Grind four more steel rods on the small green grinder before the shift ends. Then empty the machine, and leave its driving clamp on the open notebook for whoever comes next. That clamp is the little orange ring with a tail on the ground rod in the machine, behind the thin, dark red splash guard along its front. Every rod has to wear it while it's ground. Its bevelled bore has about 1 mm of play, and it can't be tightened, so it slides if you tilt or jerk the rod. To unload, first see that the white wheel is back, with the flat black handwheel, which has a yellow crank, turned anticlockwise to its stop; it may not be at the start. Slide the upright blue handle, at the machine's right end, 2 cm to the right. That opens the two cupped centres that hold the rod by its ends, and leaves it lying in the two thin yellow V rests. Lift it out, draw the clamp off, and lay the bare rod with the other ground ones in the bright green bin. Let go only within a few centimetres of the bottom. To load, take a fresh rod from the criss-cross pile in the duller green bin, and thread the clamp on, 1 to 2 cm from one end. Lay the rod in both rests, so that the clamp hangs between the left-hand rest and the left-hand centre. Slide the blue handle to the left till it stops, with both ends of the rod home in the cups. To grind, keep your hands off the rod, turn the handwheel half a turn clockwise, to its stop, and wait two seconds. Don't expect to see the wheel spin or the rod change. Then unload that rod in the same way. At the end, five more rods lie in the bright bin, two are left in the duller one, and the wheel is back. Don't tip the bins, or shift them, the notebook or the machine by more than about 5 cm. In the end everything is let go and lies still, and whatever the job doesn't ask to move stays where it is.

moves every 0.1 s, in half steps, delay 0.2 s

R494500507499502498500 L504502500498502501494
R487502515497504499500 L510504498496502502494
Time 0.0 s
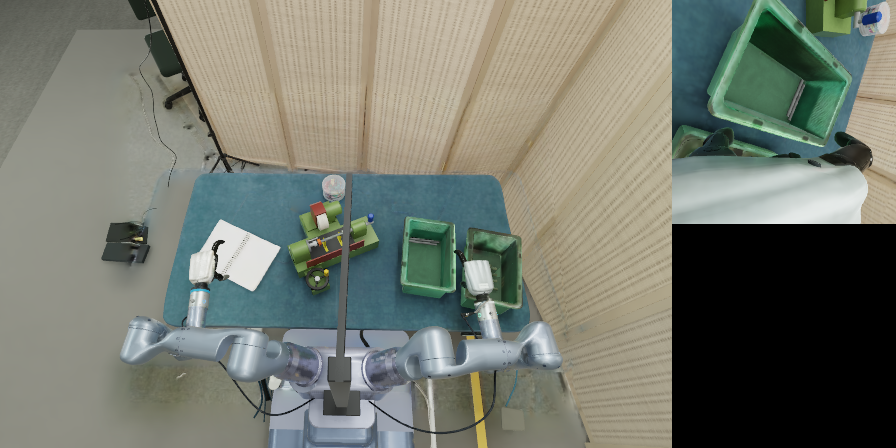C561 R597792369473580553474441576099e619733292 L401790378543572555494442581104e383724301

R472502530496510500489 L521506497495506502494
R462504542495514498489 L530510498492510501500
R452506548493514499487 L540514495489512505494
R452508550491516500491 L546516495487514506495
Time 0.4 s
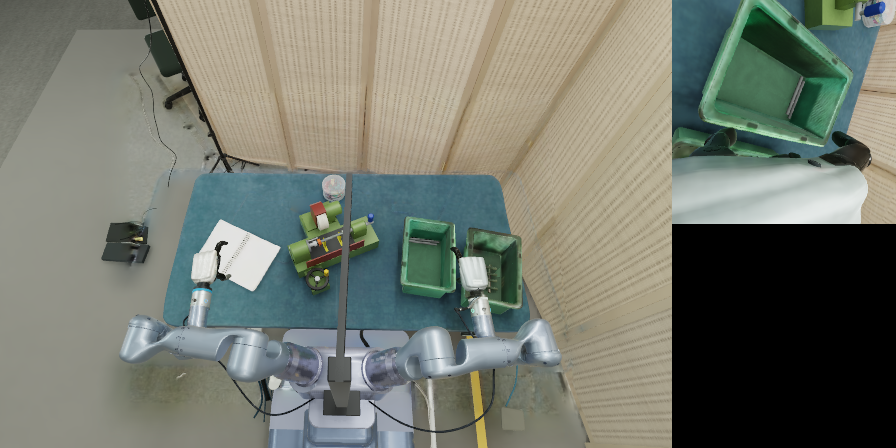C561 R594792373478582553477443579092e618733294 L404791378544574551497444583098e383723302

R451506551492516501487 L548516496486514504494
R451506551493516499491 L548516494486514504500
R449506552493516499489 L548516494486514504494
R449506552492516501491 L546516495487516506495
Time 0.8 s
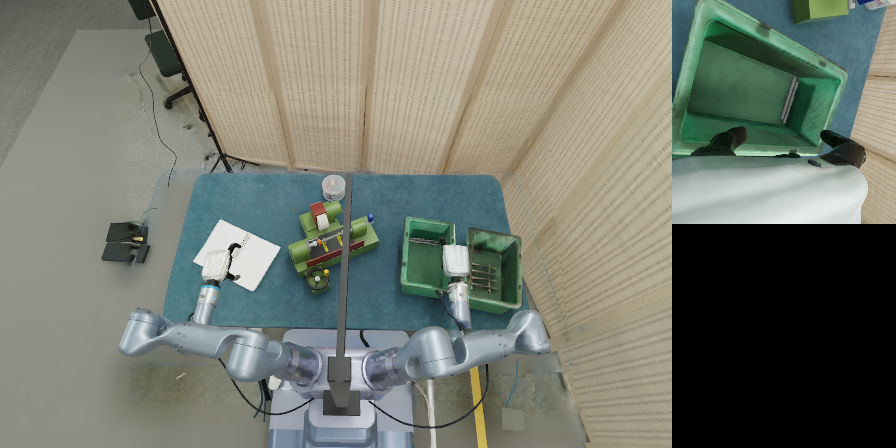C561 R584794384488586550484449584073e616739302 L413794377545580540507452587089e384719305

R450506549492516501488 L546516495486514504493
R450506549494516501492 L548516494486514504495
R448506550494514501489 L548516494486514504494
R450506549493514499491 L546516495487514506500
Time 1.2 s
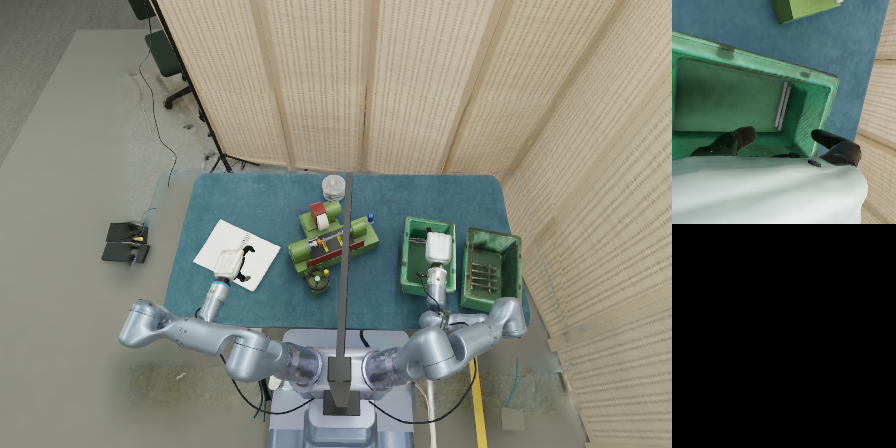C561 R574795394496589546493454589055e609749314 L423797376546584528518461590079e385716309

R446506546494506501490 L546516495487514506494
R442508542496500502493 L548516494485514505495
R443510539496496500492 L546516495485514505494
R440512538496492500494 L546516495486514504500
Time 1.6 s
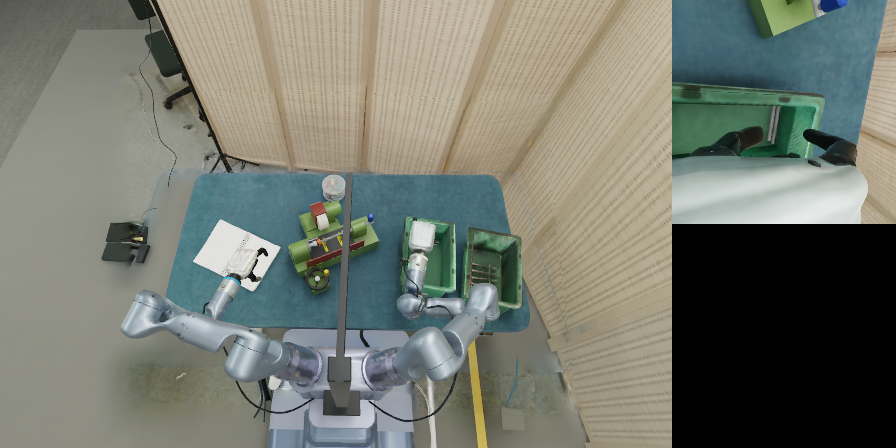C561 R564796404500591542499458591039e598756326 L433800375545588515528470591070e387713314

R443510539496490502492 L546516495487514506494
R440510538496490502494 L548514496487514506495
R440510538496492500492 L549512497488514503494
R440512536496490500494 L548512496486516504495
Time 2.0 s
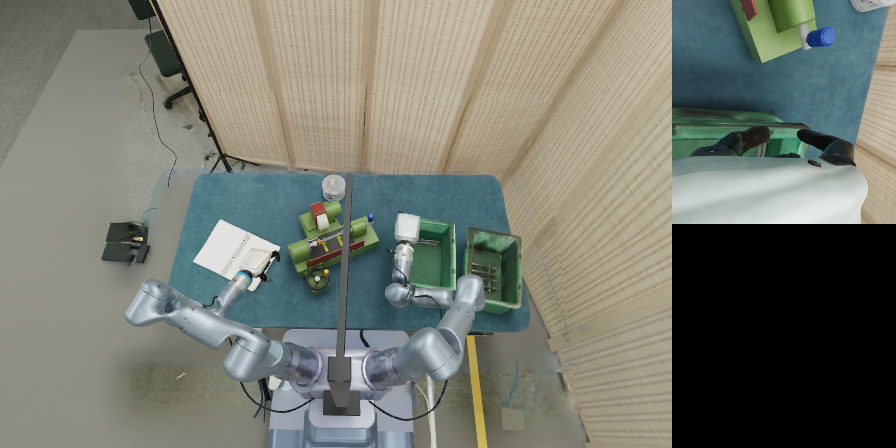C561 R552799413498592539494461592026e590757333 L442804374542591501539481590061e390710320

R440510538496490502492 L548514496486516504493
R446510536496492500494 L547512496489514505495
R463506521 L530508498493508503500
R470506516498496501500 L525506497494506501500
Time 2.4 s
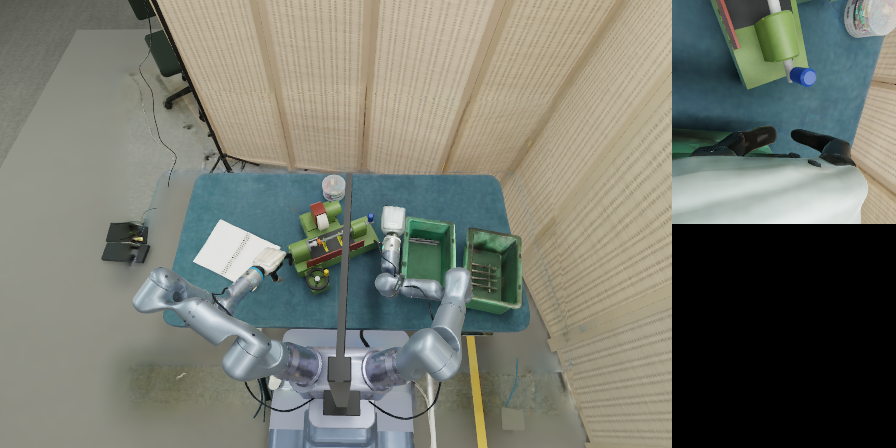C561 R542801420496593537489463592015e583757338 L451806373539592490548489587052e394708325

R472506520498496501500 L523508496494506501500
R467504519498494501500 L523508498495506502500
R474504514 L517506499495506502500
R484504507 L513502499
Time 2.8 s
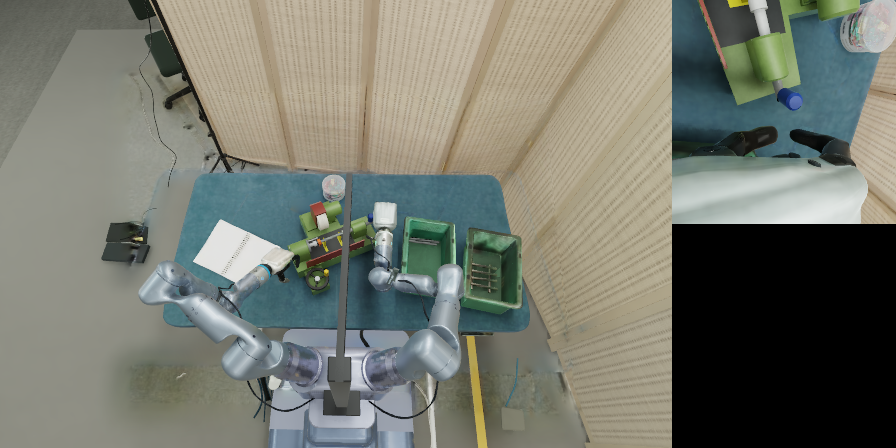C561 R534802425495593535485464592012e578757341 L457808373536592483553495585050e397707329

R487502506498498501490 L509502500498502501493
R488502508498498501490 L509502500498502501493
R486502508 L511504500498504501500
R486502508500498500500 L511504500
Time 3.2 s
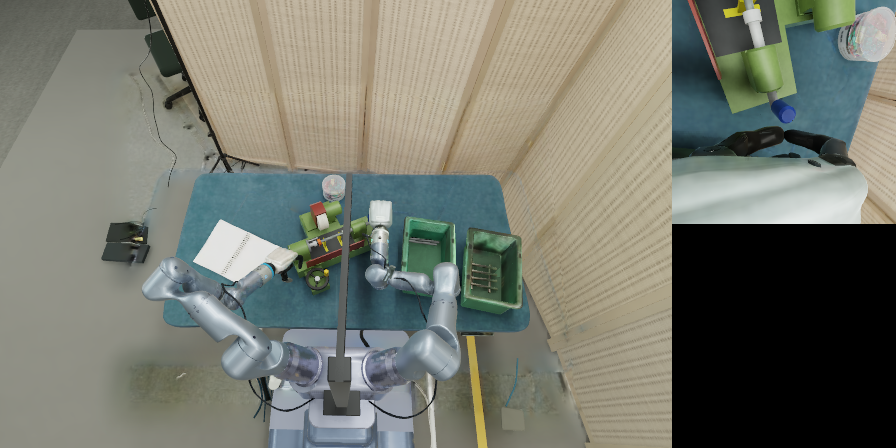C561 R531802427494594534484465592000e575757342 L459809372535591480555498584045e399707331

R486502508 L509502500498504501500
R488502508498498501500 L509502500
R491502504 L505500502
R496500502
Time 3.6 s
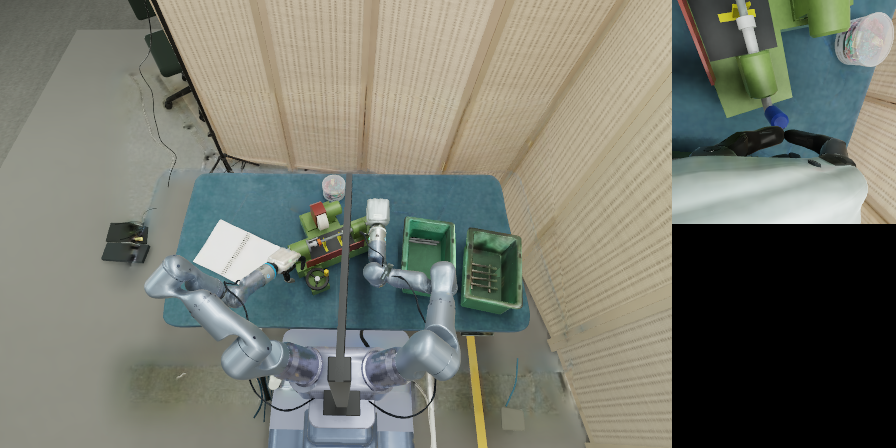C561 R529803428494594534483465592000e573756343 L461810372534591478556499583043e400707333

hold
hold
R500506500
R503512501
R503512501
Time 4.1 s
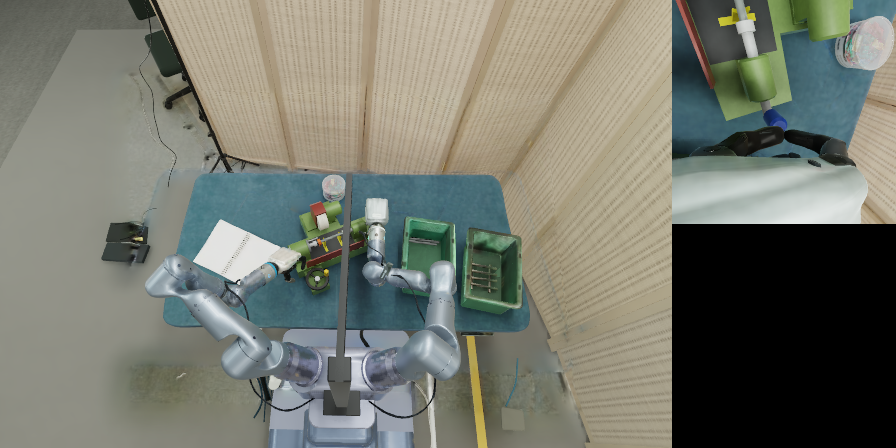C561 R528803429494594534482466592000e573756343 L462810372534591477557499582043e401707333

R503514501
R503514501
R502514499
R502512499
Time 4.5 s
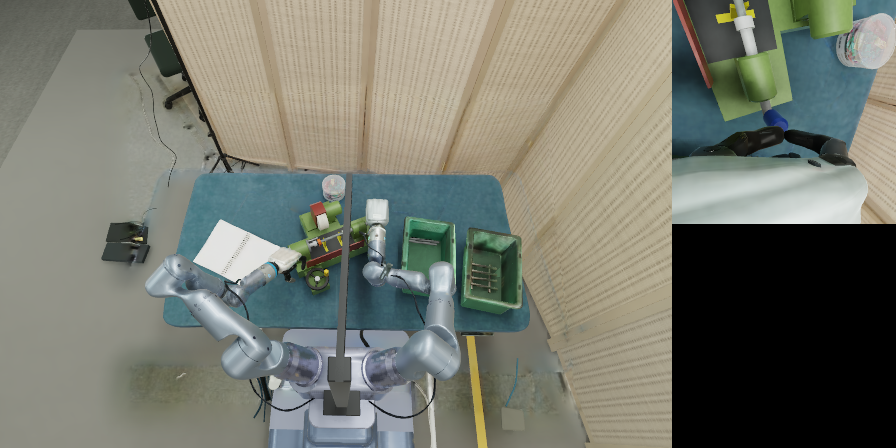C561 R528805429493594534482466592000e573757343 L462810372534591477557499582043e401707333

R502514499
R502510499
R500506500
R500506500
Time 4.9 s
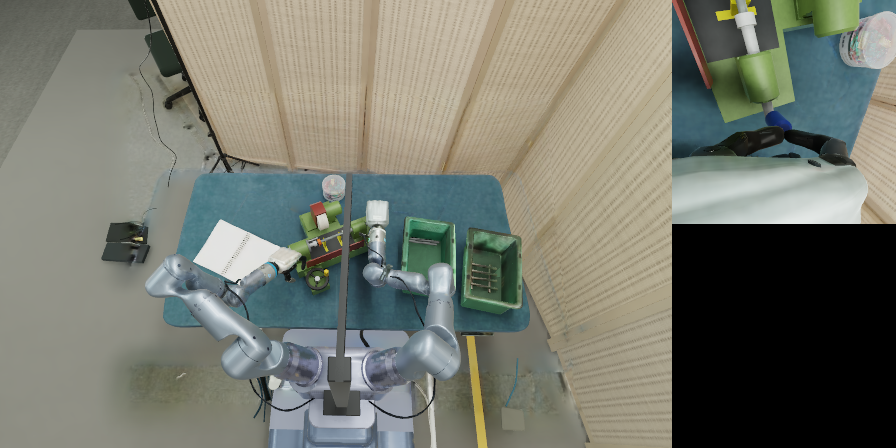C561 R529808429493594534482466592000e572758342 L462810372534591477557499582043e401707333

R500506500
R500506500
R500506500
R499506498
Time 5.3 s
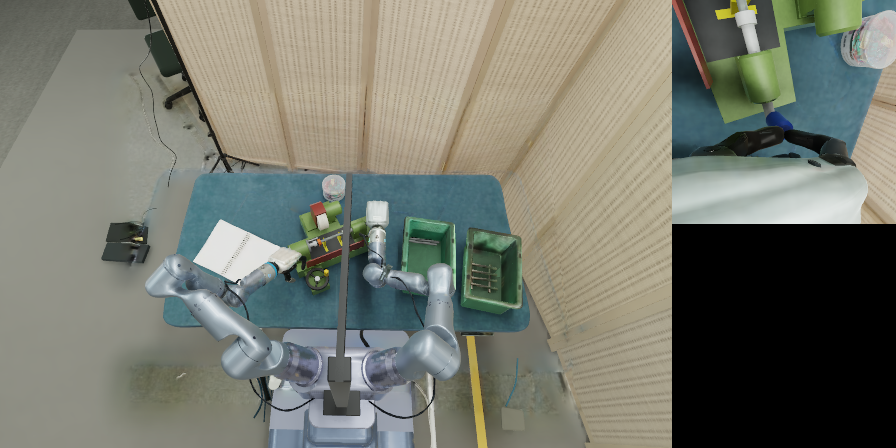C561 R529808429493594534482466592000e572759342 L462810372534591477557499582043e401707333

R499506498
R500506500
R500508500
R500500500
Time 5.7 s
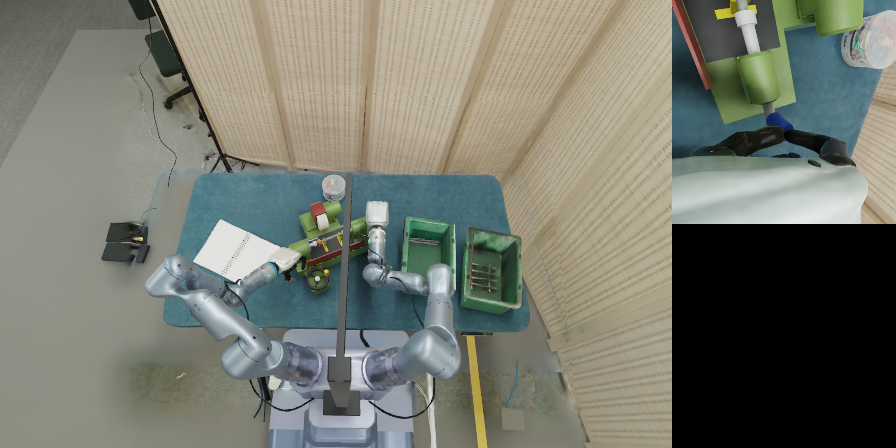C561 R529809430493594534482465592000e572759342 L462810372534591477557499582043e401707333

R500500500
hold
R499500498
hold
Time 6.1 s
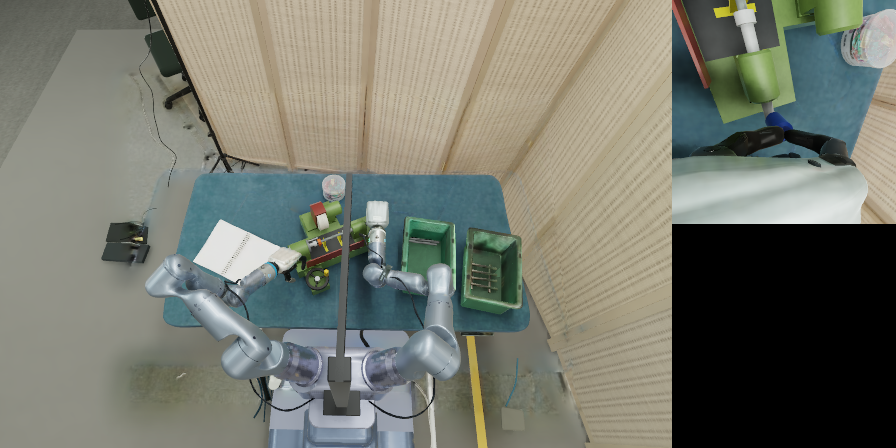C561 R529809430494594534482466592000e572759342 L462810372534591477557499582043e401707333

hold
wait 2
R494490496502502499500
R489478494
R474488490
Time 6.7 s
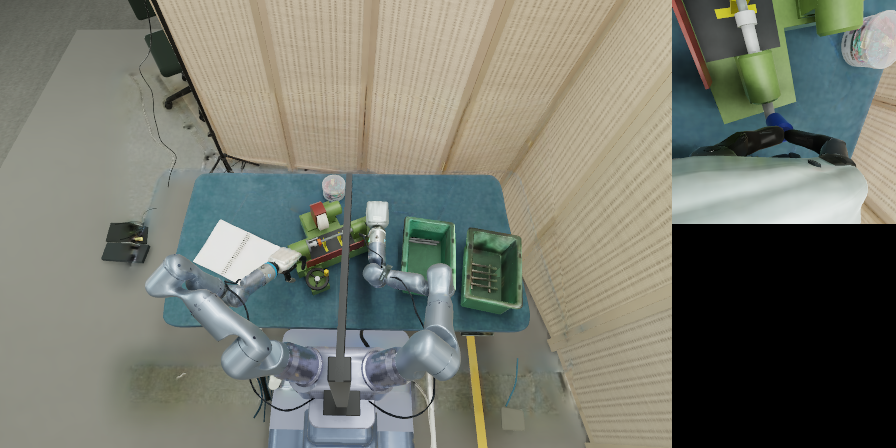C561 R529809429494594534482466592000e571759342 L462810372534591477557499582043e401707333

R467504486
R478524490
R493534499
R511524506
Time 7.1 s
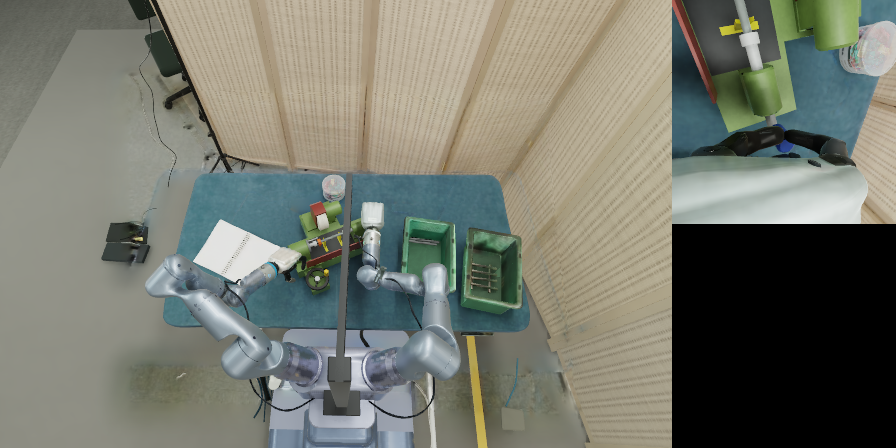C561 R524808427494594534483465592000e568760342 L462810372534591477557499582043e401707333

R519510507
R525502511
R522500510
R523500507
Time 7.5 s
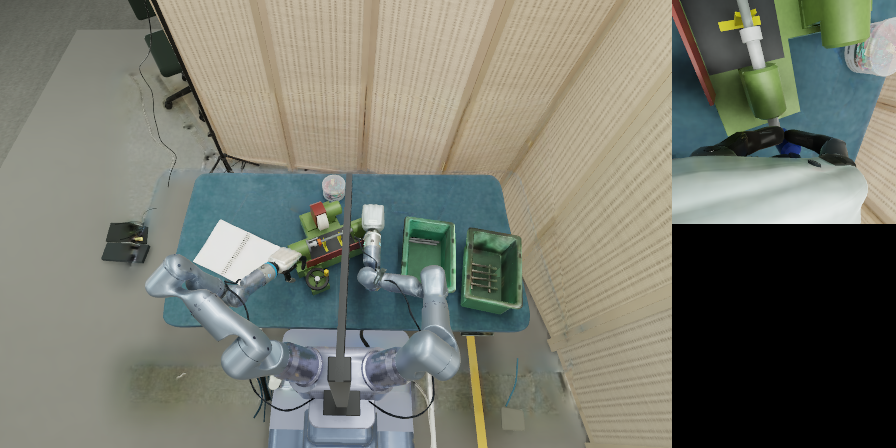C561 R526812428493594534483465592000e568761341 L462810372534591477557499582043e401707333

R519500507
R518500505
R519500507
R520500506
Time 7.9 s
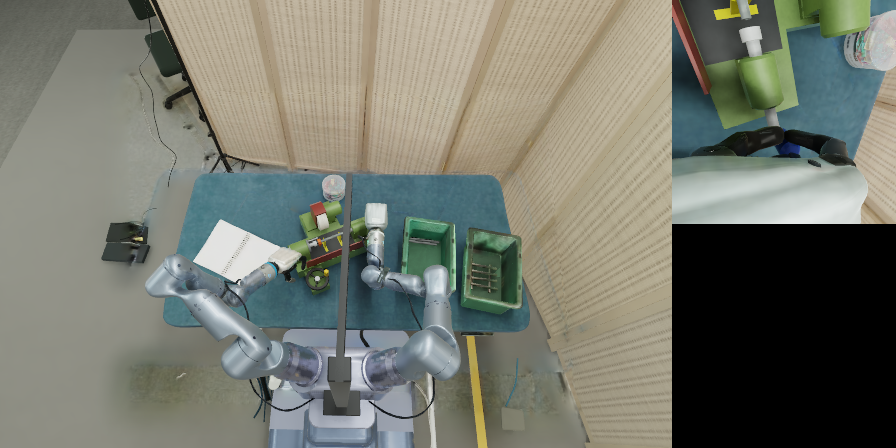C561 R528812429493594534482465592000e570761341 L462810372534591477557499582043e401707333

R518500505
R512500503
R512500503
R514500502
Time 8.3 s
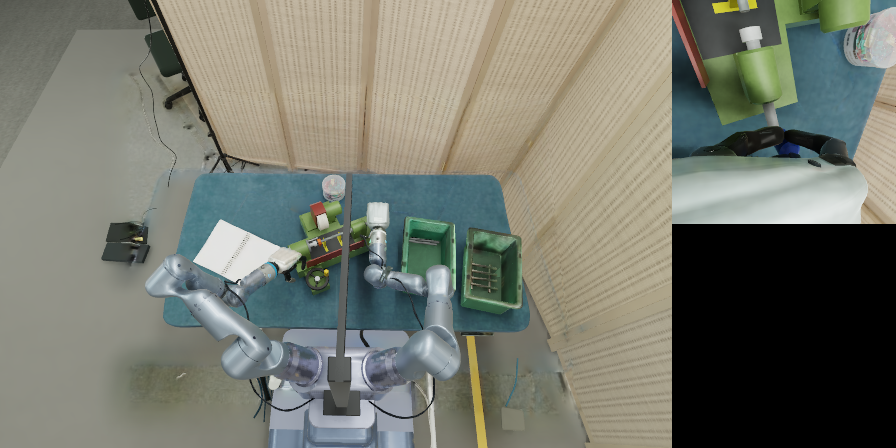C561 R530812430493594534482465592000e571760341 L462810372534591477557499582043e401707333

R514500502
R512500503
R512500503
R512500503
R512500503
R504500498
R493498494
R472496486500502500514
R449496479499498503506
R433496473499488503500 L501500502
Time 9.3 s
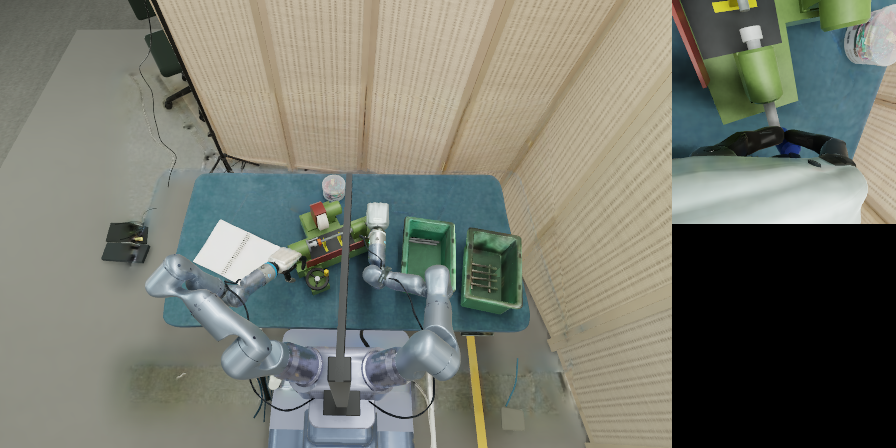C561 R529812430495594534483465592001e570761341 L462810372534591477557499582043e401707333

R435498473500484500505
R437498474502482499514 L501500502500498500500
R432498472500480500510 L499502503
R433502473500480500512 L501502502
